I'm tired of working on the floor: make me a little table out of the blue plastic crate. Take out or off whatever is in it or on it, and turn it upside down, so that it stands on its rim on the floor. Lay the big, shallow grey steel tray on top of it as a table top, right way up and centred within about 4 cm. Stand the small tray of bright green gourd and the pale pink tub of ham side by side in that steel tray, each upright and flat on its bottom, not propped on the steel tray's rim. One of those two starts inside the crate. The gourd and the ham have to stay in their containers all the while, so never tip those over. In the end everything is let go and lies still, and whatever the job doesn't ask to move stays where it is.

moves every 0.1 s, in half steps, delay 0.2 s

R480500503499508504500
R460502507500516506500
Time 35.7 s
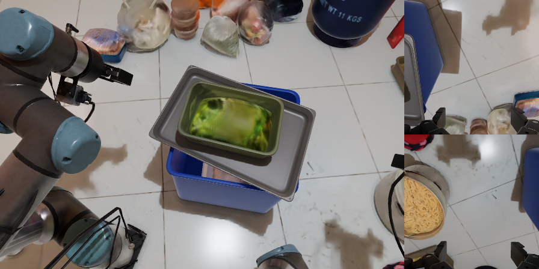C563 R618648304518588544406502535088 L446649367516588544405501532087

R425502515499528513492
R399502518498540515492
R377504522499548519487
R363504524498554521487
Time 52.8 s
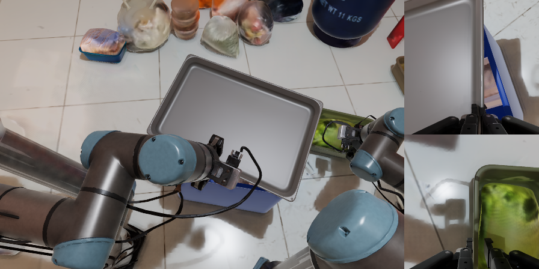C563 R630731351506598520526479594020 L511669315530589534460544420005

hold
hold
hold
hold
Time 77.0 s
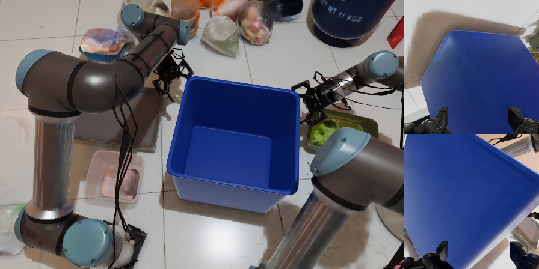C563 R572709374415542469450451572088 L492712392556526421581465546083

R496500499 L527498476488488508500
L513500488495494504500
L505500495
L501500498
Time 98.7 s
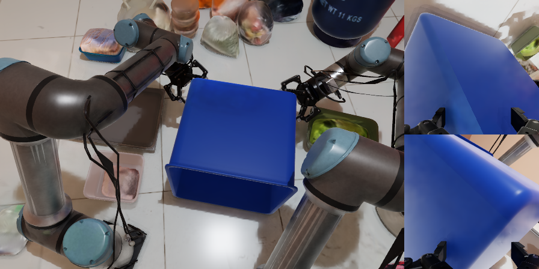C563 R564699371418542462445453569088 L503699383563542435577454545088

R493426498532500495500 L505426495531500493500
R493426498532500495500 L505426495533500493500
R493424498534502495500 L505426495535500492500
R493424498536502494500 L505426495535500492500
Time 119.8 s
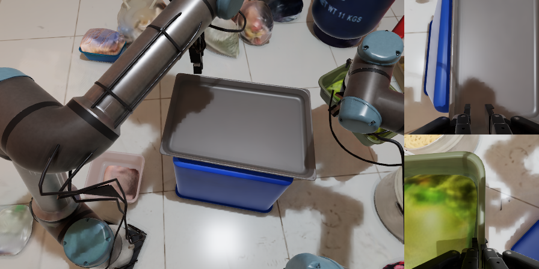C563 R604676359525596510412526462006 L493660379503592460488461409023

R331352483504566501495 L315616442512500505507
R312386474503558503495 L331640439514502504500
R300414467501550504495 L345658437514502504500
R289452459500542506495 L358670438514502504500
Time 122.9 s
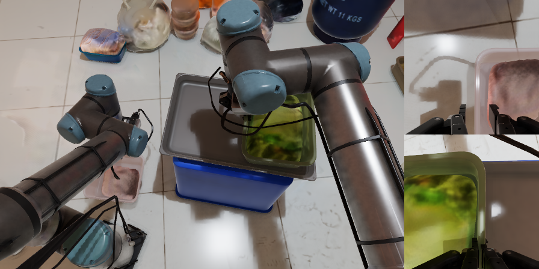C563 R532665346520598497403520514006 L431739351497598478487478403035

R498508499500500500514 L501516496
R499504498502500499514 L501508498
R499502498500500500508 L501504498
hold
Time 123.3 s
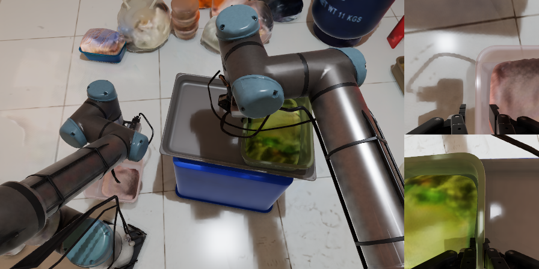C563 R532667346520598497403520514020 L431743350497598478487478403035

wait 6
L500498500
hold
R494476502 L500498500499500502466
R490454503 L501498502499500502466
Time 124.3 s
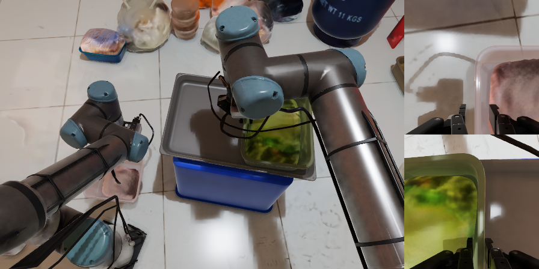C563 R532667345520598496403520514019 L431743350497598478487478403035

R490426503 L501498502500500500466
R491408505
R534404503500500500520 L499500502500500500481
R576408504500500500520 L501500502500500500495
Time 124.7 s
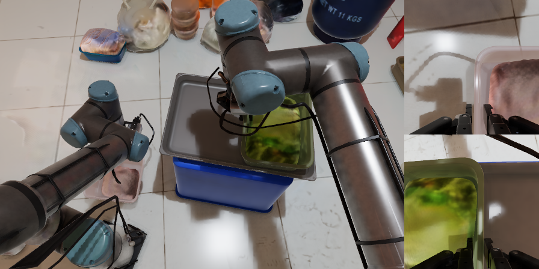C563 R531661346520598497403520514019 L431743349497597478487477403005

R623422503500500500540 L501500502500500500495
R658432501500500500540
R675440501502500499540 L499476498
R680446499502500499538 L499454498
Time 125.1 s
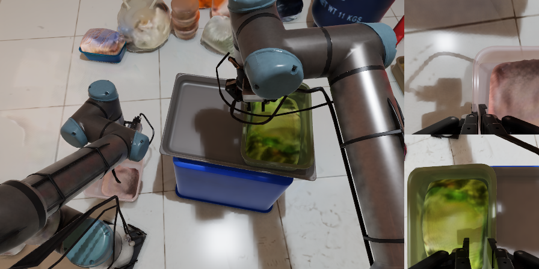C563 R541651346520598496403520514039 L431743350497597478487477403005

R662456500502500499539 L503412503
R643462499500500500529 L508378508496500501496
R599474499500500500523 L516342518495500504496
R564482499500500500514 L522316525493502504496
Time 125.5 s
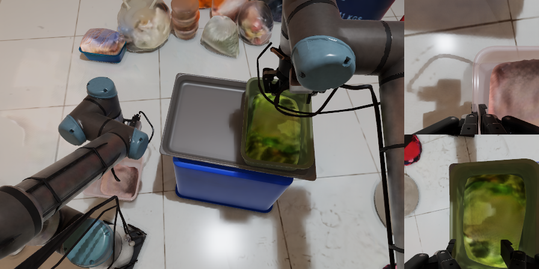C563 R561645346520598497403520514074 L431736350497597477487477403005

R535490500 L528298532493502504495
R519494501 L532288533491502505496
R510498499 L537284535493502504495
R504498501 L539282535493502504496
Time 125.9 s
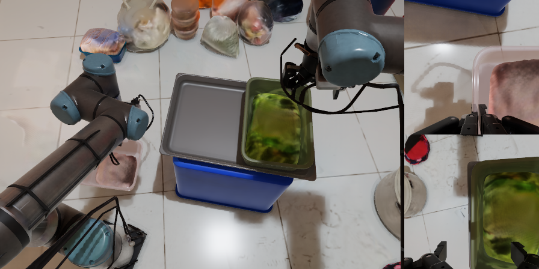C563 R569643346520598497403520514088 L434714354495597474487474404005

L547284535493500504496
L553286535494500502496
L568290535
L579294536
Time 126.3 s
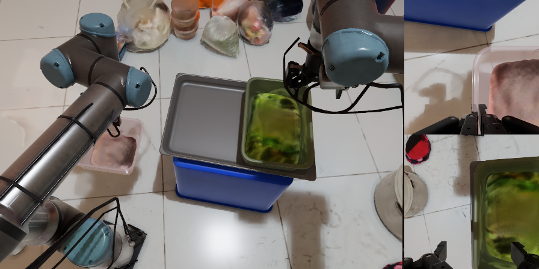C563 R569643346520598497403520514088 L439688359493596472487471405005

L602310538
L622322536
L651354535502502499496
L675382532504502499495
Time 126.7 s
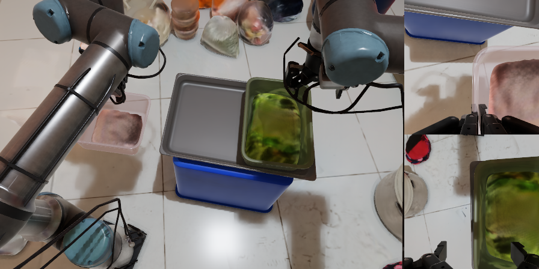C563 R569642346520598497403520514088 L449664364493595471487470405005

L695424529506500498495
L708458525507500496495
L713490519509500495496
L714514517509500495495
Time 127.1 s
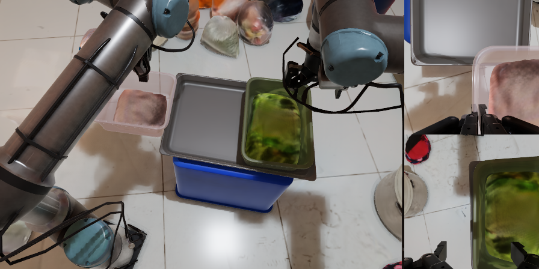C563 R569643346520598497403520514088 L470651368494596473487472405005

L691524513509500495495
L669530509507500496495
L618522504505500496495
L577516501
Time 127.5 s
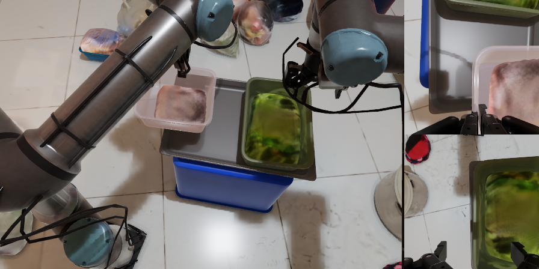C563 R569643346520598497403520514088 L494652370495597476486476404005

L543508498
L522504498
L512502499
L506500498
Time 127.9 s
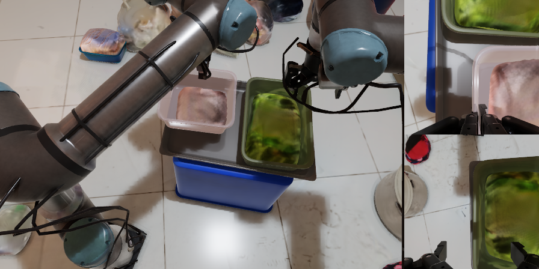C563 R569643346520598497403520514088 L503654371496597478486477404005

hold
hold
hold
hold
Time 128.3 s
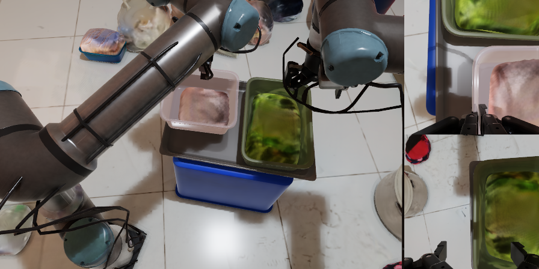C563 R569643346520598497403520514088 L504654370496597478486477404005

hold
L510522499
L521544500
L525558499
L523568500
L516564500
L510558499
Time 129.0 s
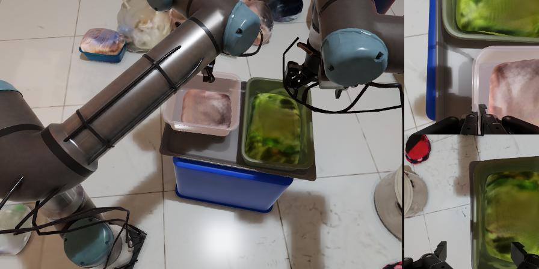C563 R569643346520598497403520514088 L506659370497597478486478404005

L506542498500500500517
L502528499500500500517
L500516500500500500517
L500508500500500500517
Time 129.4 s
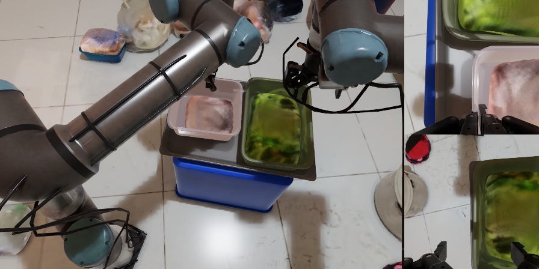C563 R569643346520598497403520514088 L508665371496597478486478404005

L498504501500500500505
hold
hold
hold
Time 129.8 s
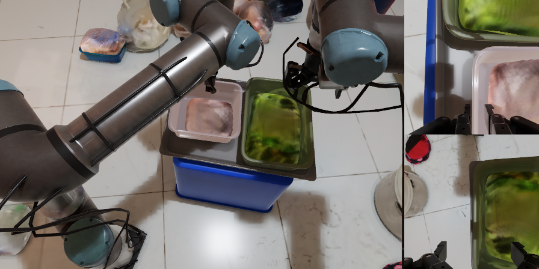C563 R569643346520598497403520514088 L508666371497597478486478404022

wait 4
L501476504
L503454510
L502426516
L504408522
L504392522498500501525
L504382522500500500525
L502382516500500500540
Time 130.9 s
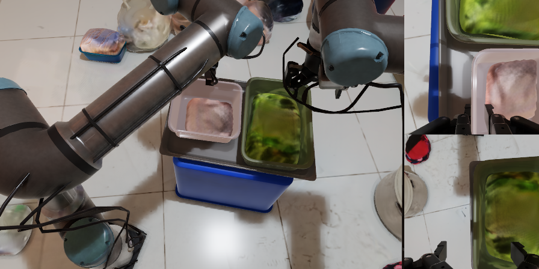C563 R569643346520598497403520514088 L508657372497597478486478404022

L503386510500500500540
L502416506500500500540
L501444502501500502540
L501470502501500502527
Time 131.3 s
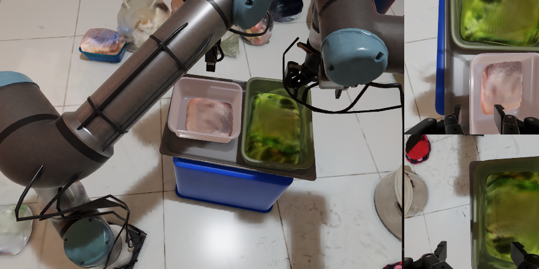C563 R569643346520598497403520514088 L508643374497597478486478404061

L501486502501500502525
L501494502500500500511
hold
hold
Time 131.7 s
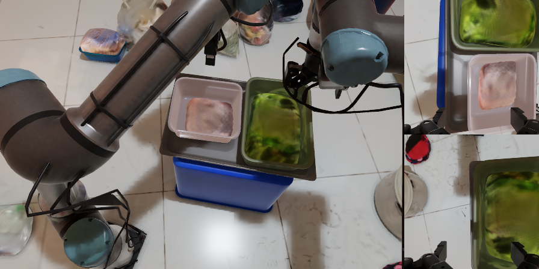C563 R569643346520598497403520514088 L508639374497597478486478404088

hold
hold
hold
hold
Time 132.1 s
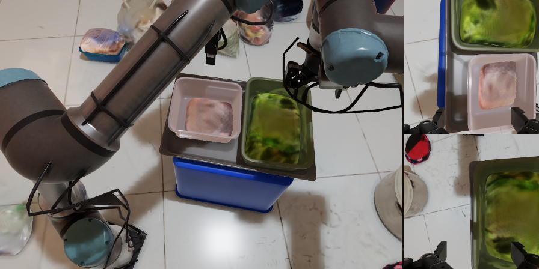C563 R569643346520598497403520514088 L508639374497597478486478404088

hold
hold
hold
hold
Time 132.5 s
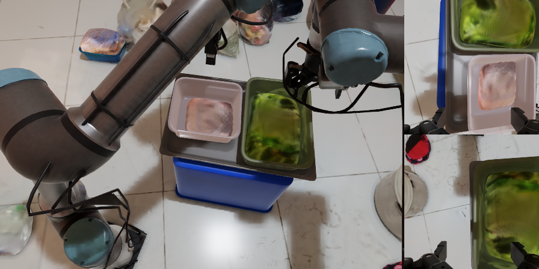C563 R569643346520598497403520514088 L508639374497597478486478404088

hold
hold
hold
hold
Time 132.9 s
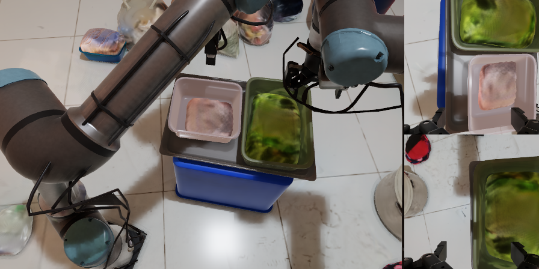C563 R569643346520598497403520514088 L508639375497597478486477404088

done
